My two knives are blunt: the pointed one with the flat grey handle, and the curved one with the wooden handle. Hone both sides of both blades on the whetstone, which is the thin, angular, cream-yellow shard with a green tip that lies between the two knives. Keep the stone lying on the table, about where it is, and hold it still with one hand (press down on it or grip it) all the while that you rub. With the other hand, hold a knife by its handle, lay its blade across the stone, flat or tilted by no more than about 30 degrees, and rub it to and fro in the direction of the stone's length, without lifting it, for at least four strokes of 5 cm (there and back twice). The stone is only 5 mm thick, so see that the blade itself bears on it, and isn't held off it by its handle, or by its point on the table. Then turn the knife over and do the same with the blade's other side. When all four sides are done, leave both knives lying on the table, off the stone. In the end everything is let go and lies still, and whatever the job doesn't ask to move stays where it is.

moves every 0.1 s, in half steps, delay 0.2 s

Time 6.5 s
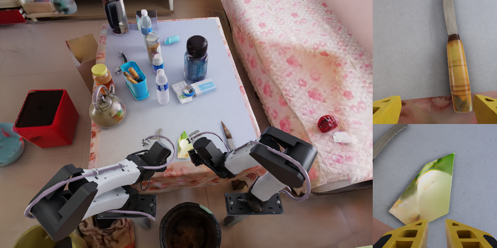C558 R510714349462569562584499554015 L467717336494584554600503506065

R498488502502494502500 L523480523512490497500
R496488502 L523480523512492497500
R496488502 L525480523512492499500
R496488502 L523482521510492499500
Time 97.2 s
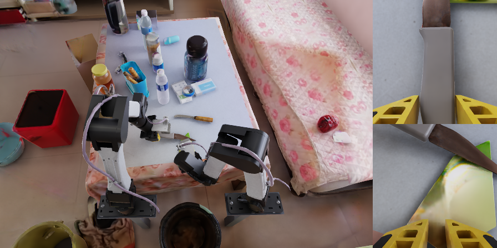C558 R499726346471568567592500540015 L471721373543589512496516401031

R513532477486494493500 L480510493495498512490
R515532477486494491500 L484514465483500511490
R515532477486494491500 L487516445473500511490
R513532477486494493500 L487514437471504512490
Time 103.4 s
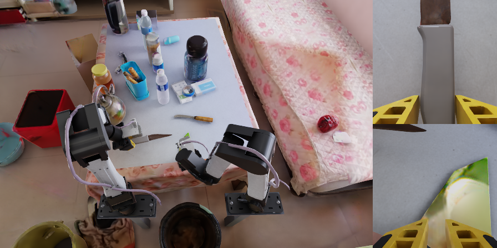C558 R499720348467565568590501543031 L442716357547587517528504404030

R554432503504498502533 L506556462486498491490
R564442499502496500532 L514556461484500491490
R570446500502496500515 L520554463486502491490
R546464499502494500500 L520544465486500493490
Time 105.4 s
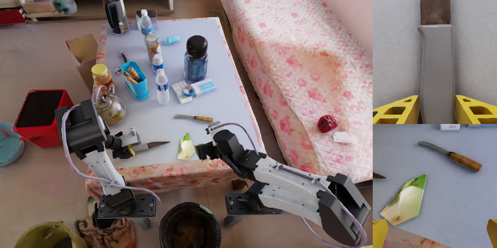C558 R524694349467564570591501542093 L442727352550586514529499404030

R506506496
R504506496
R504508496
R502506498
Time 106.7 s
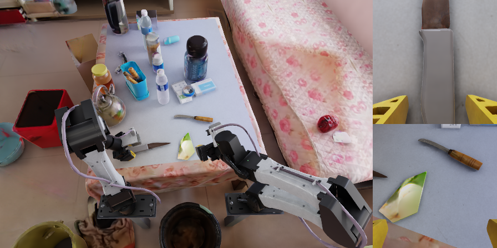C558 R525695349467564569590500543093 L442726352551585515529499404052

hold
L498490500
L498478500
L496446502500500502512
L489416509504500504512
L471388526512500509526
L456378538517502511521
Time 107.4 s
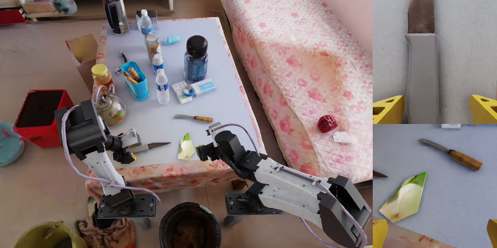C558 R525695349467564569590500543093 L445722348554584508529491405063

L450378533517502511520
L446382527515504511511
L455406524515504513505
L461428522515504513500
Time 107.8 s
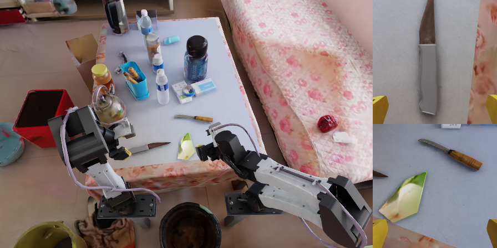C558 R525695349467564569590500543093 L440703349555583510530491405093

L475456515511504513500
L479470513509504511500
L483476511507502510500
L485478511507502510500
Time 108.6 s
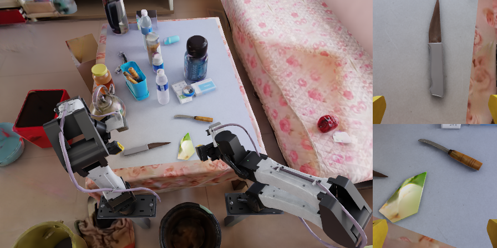C558 R525695349467564569590500543093 L435696352552584513529497404093

L498496502
hold
hold
hold
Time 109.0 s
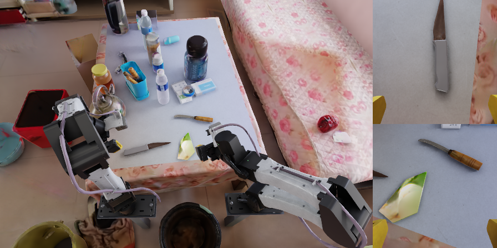C558 R525695349467564569590500543093 L434694352550586514529499404093

hold
hold
hold
hold
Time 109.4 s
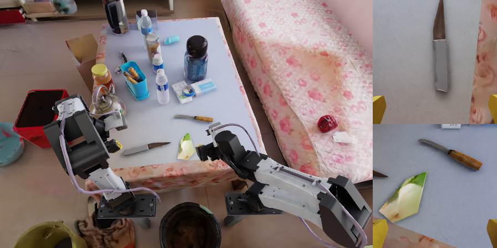C558 R525695349467564569590500543093 L434694352550586514529499404093

hold
hold
hold
hold
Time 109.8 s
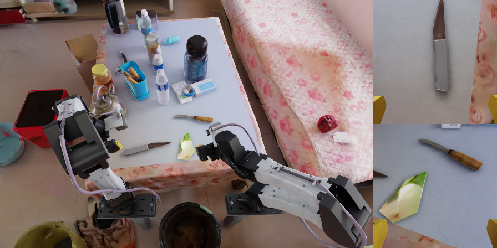C558 R525695349467564569590500543093 L434694352550586514529499404093

hold
hold
hold
hold
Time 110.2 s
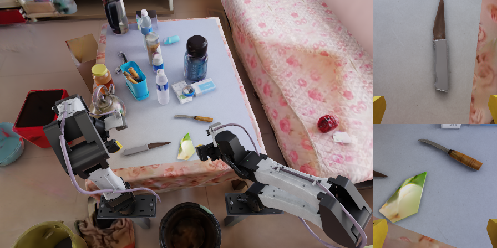C558 R525695349467564569590500543093 L434694352550586514529499404093

done
